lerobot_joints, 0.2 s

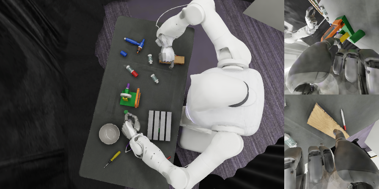R joints 128 -38 -90 95 -130 -56 29, 283 -299 60, 0 0 -100, 7 -100 0, 65, tips -59 -52 201, -58 -130 199, -28 -72 101, -7 -73 95, 13 -82 86. L joints 68 -49 -7 74 -58 -11 28, 480 109 83, -2 -87 -50, 100 -2 1, 0, tips -40 86 186, -42 91 186, -26 75 101, -7 77 96, 12 80 85. Camera 393 244 1402, 3 -20 -98, -99 -14 0
{"right_j1.pos": 127.9, "right_j2.pos": -38.3, "right_j3.pos": -90.0, "right_j4.pos": 94.8, "right_j5.pos": -130.1, "right_j6.pos": -55.6, "right_j7.pos": 28.8, "right_grip.pos": 69, "right_thumb_x.pos": -59.0, "right_thumb_y.pos": -52.0, "right_thumb_z.pos": 200.9, "right_index_x.pos": -57.6, "right_index_y.pos": -130.0, "right_index_z.pos": 199.5, "right_middle_x.pos": -28.0, "right_middle_y.pos": -72.0, "right_middle_z.pos": 101.2, "right_ring_x.pos": -7.2, "right_ring_y.pos": -73.0, "right_ring_z.pos": 95.0, "right_little_x.pos": 13.4, "right_little_y.pos": -81.5, "right_little_z.pos": 86.3, "left_j1.pos": 68.4, "left_j2.pos": -49.4, "left_j3.pos": -6.5, "left_j4.pos": 74.3, "left_j5.pos": -57.8, "left_j6.pos": -10.9, "left_j7.pos": 28.1, "left_grip.pos": 0, "left_thumb_x.pos": -39.8, "left_thumb_y.pos": 86.0, "left_thumb_z.pos": 186.5, "left_index_x.pos": -41.5, "left_index_y.pos": 91.4, "left_index_z.pos": 186.5, "left_middle_x.pos": -25.8, "left_middle_y.pos": 75.1, "left_middle_z.pos": 101.1, "left_ring_x.pos": -6.8, "left_ring_y.pos": 77.4, "left_ring_z.pos": 96.2, "left_little_x.pos": 12.5, "left_little_y.pos": 80.1, "left_little_z.pos": 85.4}

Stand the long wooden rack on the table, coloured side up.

{"right_j1.pos": 127.3, "right_j2.pos": -39.3, "right_j3.pos": -91.3, "right_j4.pos": 91.5, "right_j5.pos": -129.1, "right_j6.pos": -58.6, "right_j7.pos": 31.1, "right_grip.pos": 72, "right_thumb_x.pos": -58.9, "right_thumb_y.pos": -52.3, "right_thumb_z.pos": 200.9, "right_index_x.pos": -57.4, "right_index_y.pos": -129.6, "right_index_z.pos": 199.5, "right_middle_x.pos": -28.0, "right_middle_y.pos": -72.0, "right_middle_z.pos": 101.2, "right_ring_x.pos": -7.2, "right_ring_y.pos": -73.0, "right_ring_z.pos": 95.0, "right_little_x.pos": 13.4, "right_little_y.pos": -81.5, "right_little_z.pos": 86.3, "left_j1.pos": 68.4, "left_j2.pos": -49.4, "left_j3.pos": -6.5, "left_j4.pos": 74.3, "left_j5.pos": -57.8, "left_j6.pos": -10.9, "left_j7.pos": 28.1, "left_grip.pos": 0, "left_thumb_x.pos": -39.9, "left_thumb_y.pos": 85.6, "left_thumb_z.pos": 186.8, "left_index_x.pos": -41.5, "left_index_y.pos": 91.2, "left_index_z.pos": 186.4, "left_middle_x.pos": -25.8, "left_middle_y.pos": 75.1, "left_middle_z.pos": 101.1, "left_ring_x.pos": -6.8, "left_ring_y.pos": 77.4, "left_ring_z.pos": 96.2, "left_little_x.pos": 12.5, "left_little_y.pos": 80.1, "left_little_z.pos": 85.4}
